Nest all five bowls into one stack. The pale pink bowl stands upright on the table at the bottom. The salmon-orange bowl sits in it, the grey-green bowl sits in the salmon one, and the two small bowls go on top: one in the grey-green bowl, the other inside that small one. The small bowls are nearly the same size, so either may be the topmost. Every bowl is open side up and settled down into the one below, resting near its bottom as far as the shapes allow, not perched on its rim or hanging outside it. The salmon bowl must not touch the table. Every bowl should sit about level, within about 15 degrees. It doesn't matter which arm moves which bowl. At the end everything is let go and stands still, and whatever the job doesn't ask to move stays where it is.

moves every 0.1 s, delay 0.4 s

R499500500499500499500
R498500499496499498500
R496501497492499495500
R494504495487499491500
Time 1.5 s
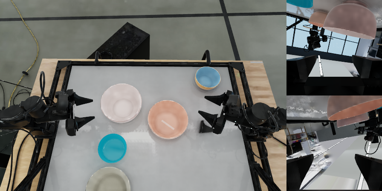C564 R554672322412517544453476415080 L448670317596520522474522594080

R493505495483501489500
R492506495479502487500
R491508494476504485500
R490511493474506483500
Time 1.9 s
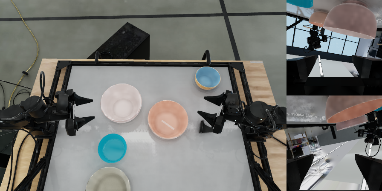C564 R553672321413527542451471418080 L448670317596520522474522594080

R490512492472509482500
R491513493471513481500
R493515493472515480500
R494514493474517481500
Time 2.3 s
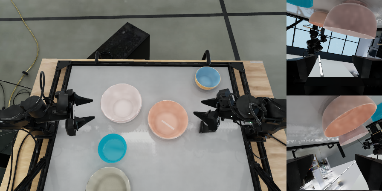C564 R549676319424557532439458433080 L448670317596520522474522594080

R494514493475518481500
R495512495478518482500
R496511495481517484500
R497509495485514487500
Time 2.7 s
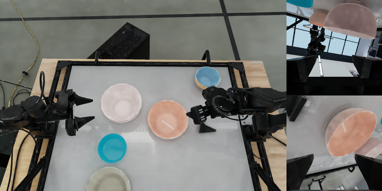C564 R547682316451585518416458465080 L448670317596520522474522594080

R498507496489511490500
R499504498494507494500
R499501500498503497500
hold
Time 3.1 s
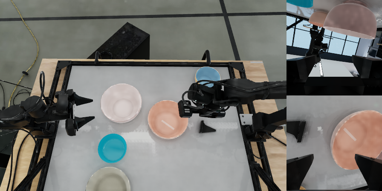C564 R545686314474597503403474497080 L448670317596520522474522594080

hold
hold
hold
hold
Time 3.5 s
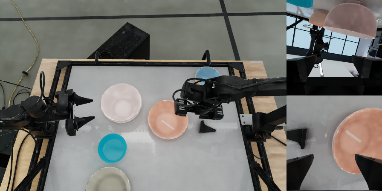C564 R545687314480598499402480505080 L448670317596520522474522594080

R499507500500500500462
R498512500500500500462
R497515500500500500474
R497514500500500500493
R496515500
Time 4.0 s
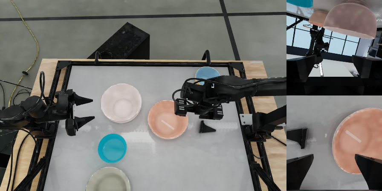C564 R545688314480598499402480505067 L448670317596520522474522594080

R497515501
R498513501
R499507500500500500460
R500502500500500500460
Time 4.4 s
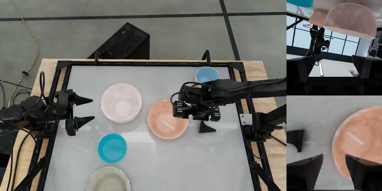C564 R543694314480598499402480504042 L448670317596520522474522594080

R500501500500500500471
R500500500500500500491
R500500500500500500494
R500499500500500500494
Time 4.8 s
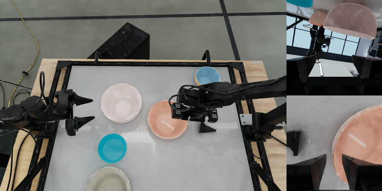C564 R543697314480598499402480504008 L448670317596520522474522594080

R500500500500500500494
R500494500
R500488500
R500485500
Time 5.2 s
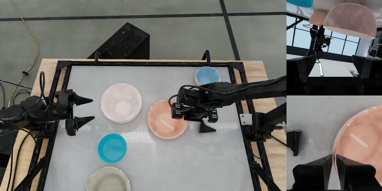C564 R543697314480598499402480504006 L448670317596520522474522594080

R500484500
R501485500
R501486500
R500485500
R501485500
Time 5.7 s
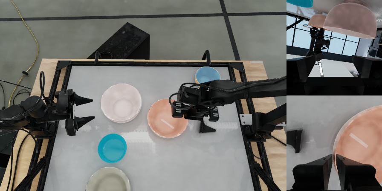C564 R543692314480598499402480504006 L448670317596520522474522594080

R501485500
R501485499
R500484499
R500485500
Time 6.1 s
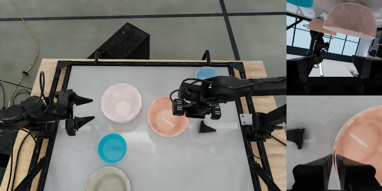C564 R543686314480598499402480504006 L448670317596520522474522594080

R500492500
R500497500
hold
hold
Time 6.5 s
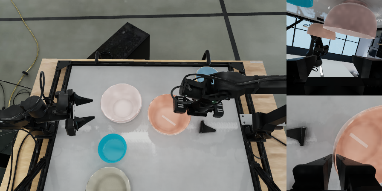C564 R543680314480598499402480504006 L448670317596520522474522594080

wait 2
R497499500
R489494503500500502495
R479490506500500503495
R468486509500500504495
R460484512500500505495
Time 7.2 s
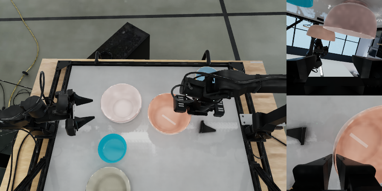C564 R542679314480598499402480504006 L448670317596520522474522594080

R454482514501500506495
R451483515501500506495
R449484517501500506495
R450486517500500506495
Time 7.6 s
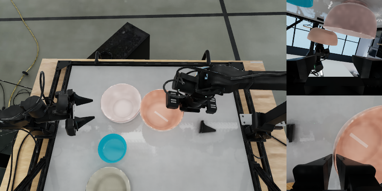C564 R531674317475597500403475504006 L448670317596520522474522594080

R453489518501500506495
R458492516501500506495
R463494514501500506495
R470496513500500505495
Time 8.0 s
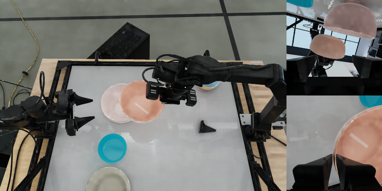C564 R510669324467594501406467504006 L448670317596520522474522594080

R478498509
R486498506501500502495
R495499502
hold
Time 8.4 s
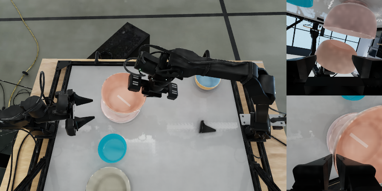C564 R495667330460592502409460503006 L448670317596520522474522594080

hold
hold
hold
hold
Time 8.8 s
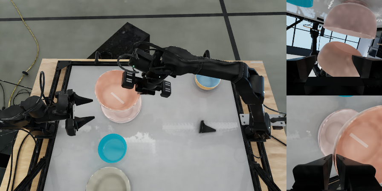C564 R491667331459591502409459503006 L448670317596520522474522594080

hold
R500506500499500498495
R500512499499500496495
R500516499499500494495
R499515500499500494495
R499515499499500495495
R500515500499500495495
R500515500499500495495
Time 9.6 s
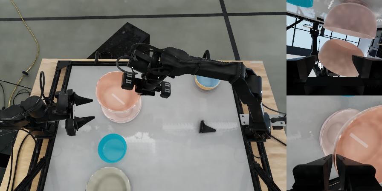C564 R492671331463593502407463504006 L448670317596520522474522594080

R500515499499500494495
R500516500499500494495
R500514499500500495495
R500513499500500495495
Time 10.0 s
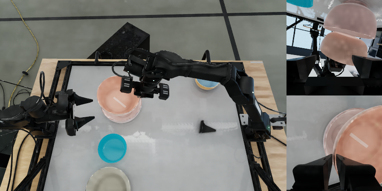C564 R492676331470595500405470504006 L448670317596520522474522594080

R500512500499500496495
R500510500499500496495
R500506500500500498514
R500502500500501499513
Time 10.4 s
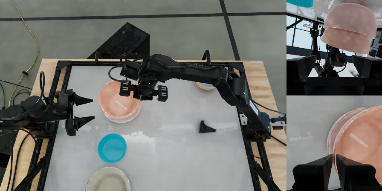C564 R492682331477597500403477504006 L448670317596520522474522594080

R501500500499500500510
R500501500
hold
hold
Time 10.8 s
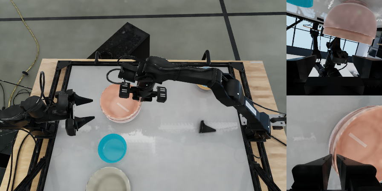C564 R492684331479598500402480504017 L448670317596520522474522594080

R501495499500500502500
R502489499500500505500
R502485500500500506500
R503485500500500506500
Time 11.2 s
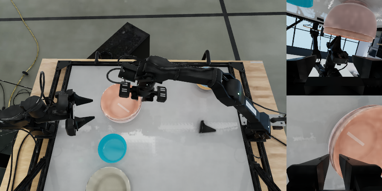C564 R492684331479598500402479504017 L448670317596520522474522594080

R502491500500500504500
R501491500500500504524
R502490499500500504524
R502493500500500503514
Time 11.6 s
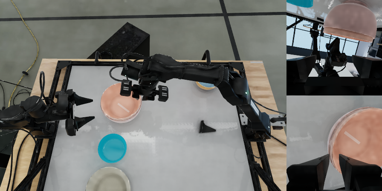C564 R493679331473596500404473504017 L448670317596520522474522594080

R501497501
hold
hold
hold
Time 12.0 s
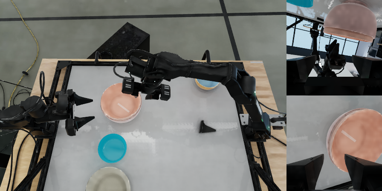C564 R493676331468595500405468504041 L448670317596520522474522594080

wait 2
R502501503501500499500
R508504513504502498500
R518508524508503496500
R529513536511505494500
R538515542514505492500
R548516546515506490500
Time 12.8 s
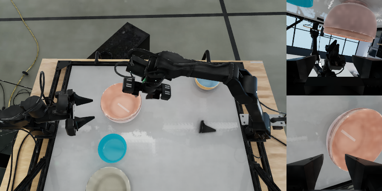C564 R495677333469595501405469504041 L448670317596520522474522594080

R557516546516507488500
R562516544517507487500
R566516540516506485500
R568514533515506485500
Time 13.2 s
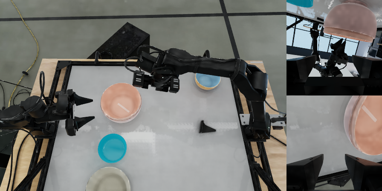C564 R509682349479596520403478506041 L448670317596520522474522594080

R567511526513506485500
R561509520511505486500
R550507514509504488500
R539506508506503491500
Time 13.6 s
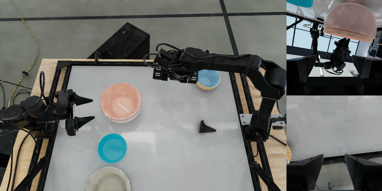C564 R536687365500591542401495510041 L448670317596520522474522594080

R524503505504502494500
R510500502
hold
hold
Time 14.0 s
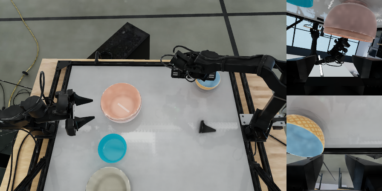C564 R557690371517583553402510516041 L448670317596520522474522594080

hold
hold
hold
hold
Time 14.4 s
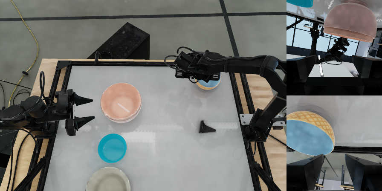C564 R559690372519582554402512517041 L448670317596520522474522594080

hold
L501500498501501501500
L502500492503505504500
L504499484507510507500
L506500476511514511500
L507502469515519514500
L507502463517523515500
L507502456520527515500
L507504450522531515500
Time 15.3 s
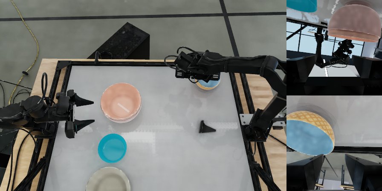C564 R559690372519582554402512517041 L450670311596527511485512598080

L505507447524533515500
L502510444525536514500
L498512441524537512500
L495515441524537511500
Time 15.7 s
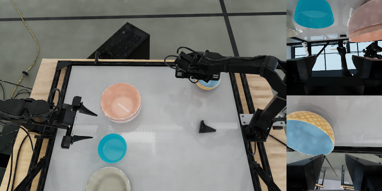C564 R559690372519582554402512517041 L452671294587547488521485597080

L491517441522537509500
L487519445520536508500
L485518451518533506500
L484518458515529505500
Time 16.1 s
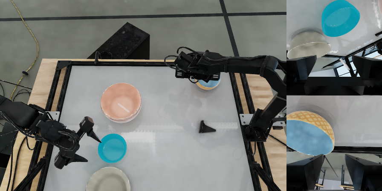C564 R559690372519582554402512517041 L452677270564570468569466564080

L485517466512524504500
L488513475509518503500
L492508485505510501500
L497503495502504500500
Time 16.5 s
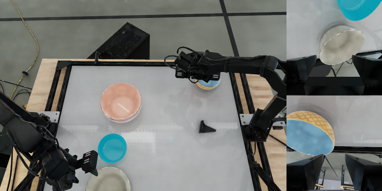C564 R559690372519582554402512517041 L446685250540584463592463516080

hold
hold
hold
hold
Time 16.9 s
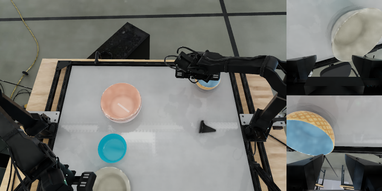C564 R559690372519582554402512517041 L442688243531588464594465497080

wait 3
L502506500500499500462
L504512499500500500462
L505514499500500500474
L505514500500500500493
